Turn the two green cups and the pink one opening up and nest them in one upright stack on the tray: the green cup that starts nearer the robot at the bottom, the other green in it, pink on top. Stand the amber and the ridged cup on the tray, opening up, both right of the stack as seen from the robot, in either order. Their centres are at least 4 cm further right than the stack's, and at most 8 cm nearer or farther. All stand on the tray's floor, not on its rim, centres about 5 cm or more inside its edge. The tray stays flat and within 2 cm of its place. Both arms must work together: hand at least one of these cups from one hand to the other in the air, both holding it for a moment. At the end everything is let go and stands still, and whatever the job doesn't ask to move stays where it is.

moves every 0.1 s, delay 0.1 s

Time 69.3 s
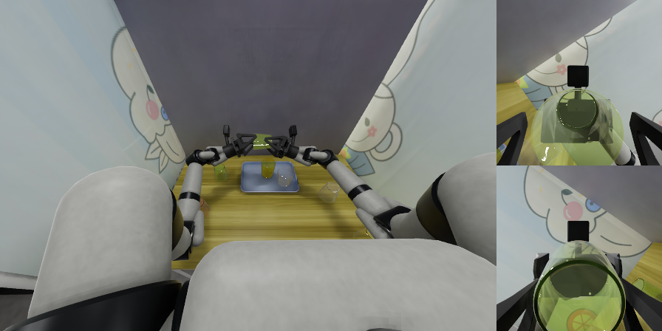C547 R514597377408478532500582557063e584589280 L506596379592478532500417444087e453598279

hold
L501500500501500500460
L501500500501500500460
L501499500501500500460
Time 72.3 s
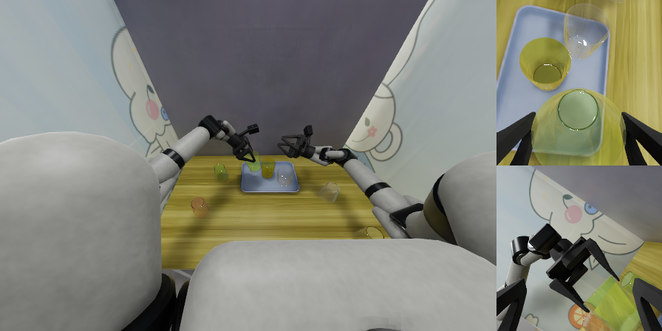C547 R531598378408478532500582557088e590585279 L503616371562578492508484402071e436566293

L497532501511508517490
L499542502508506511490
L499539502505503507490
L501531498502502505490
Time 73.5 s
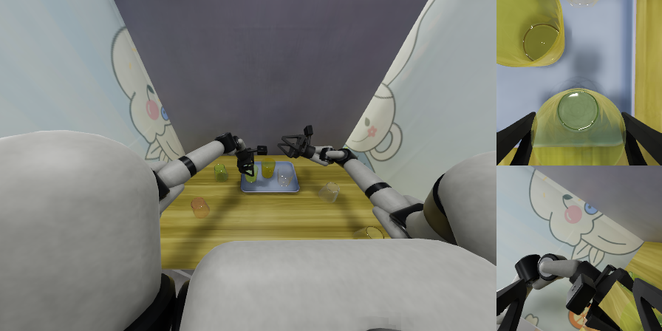C547 R531598378408478532500582557088e590585279 L502636370540592498497499400071e440568294

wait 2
L504501500
L509503500
L508507499
L503512498
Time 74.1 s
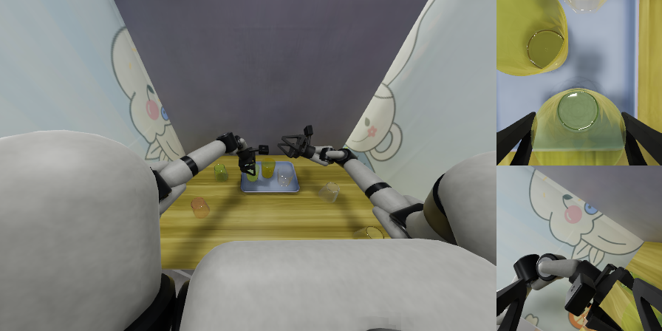C547 R531598378408478532500582557088e590585279 L504635371540591499497501400071e441569294

L499513498
L501512497
L502508497
L502506497
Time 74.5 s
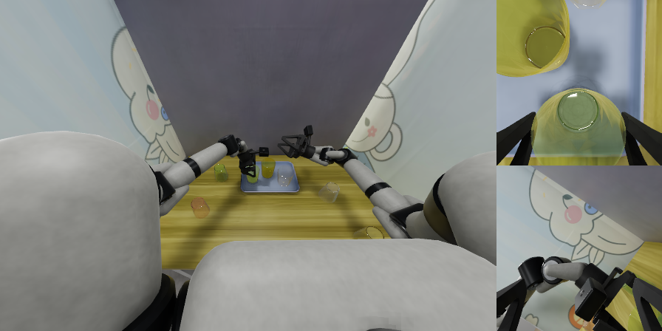C547 R531598378408478532500582557088e590585279 L504639371540592499497500400071e442570295

L501504497
L501503497
L500503498500501500515
L500503498500501500515
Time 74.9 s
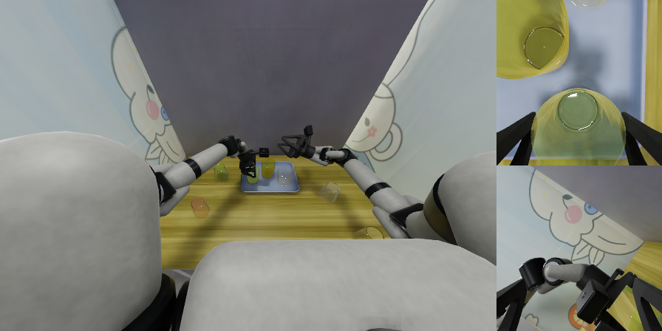C547 R531598378408478532500582557088e590585279 L504640371540592500497501400071e442570295

L500503497499500500514
L500502497
L500501499
hold
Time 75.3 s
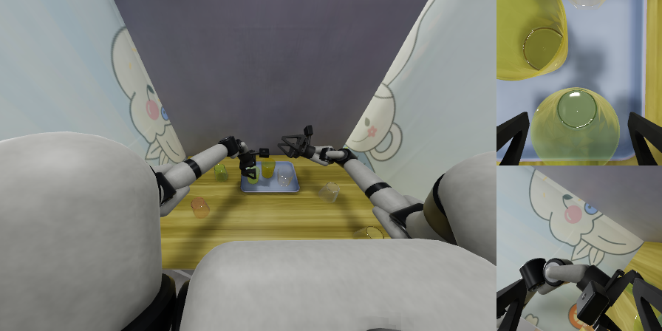C547 R531598378408478532500582557088e590585279 L504640371540592499497501400084e442570295

hold
L500486499
L500473499
L487466503500494500506
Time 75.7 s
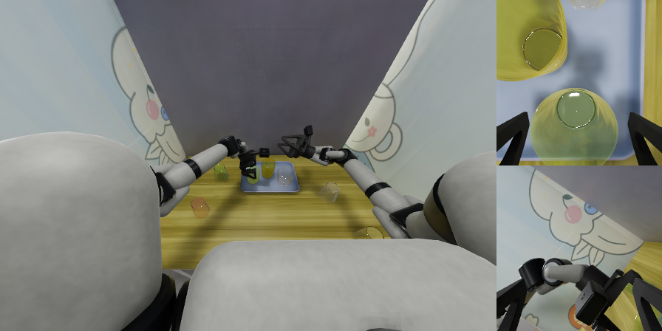C547 R531598378408478532500582557088e590585279 L505638370540592499497501400084e441570294

L473467507500487501506
L453483510500478502500
L441494513501472501500
L436502511500470501500
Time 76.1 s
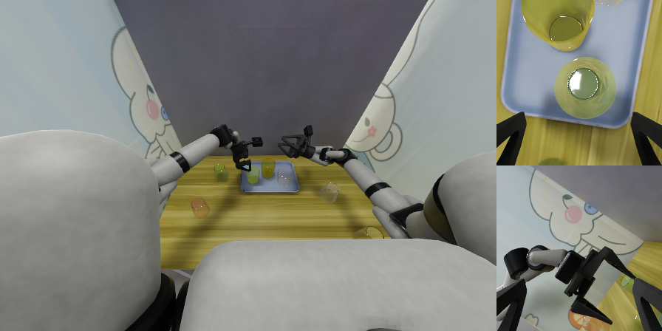C547 R531598378408478532500582557088e590585279 L493627374539592509519501402090e435566292

L437506507498470501500
L442504508499471500500
L445502509500471500500
L457509505499476500500
